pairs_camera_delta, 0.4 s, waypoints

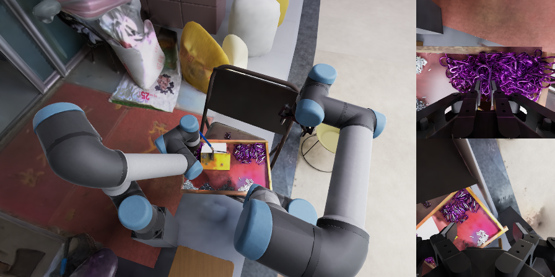R 346 -41 893, 0 53 85, 74 57 -36, 85. L -72 85 1123, 2 52 86, 1 -86 52, 14. Camera 1062, -2 -52 -86

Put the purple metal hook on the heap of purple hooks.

R: position x=+0 y=+0 z=+0 | L: position x=-1 y=+2 z=+5 rotation rx=+0.0 ry=-0.3 rz=-0.5 grip=+12
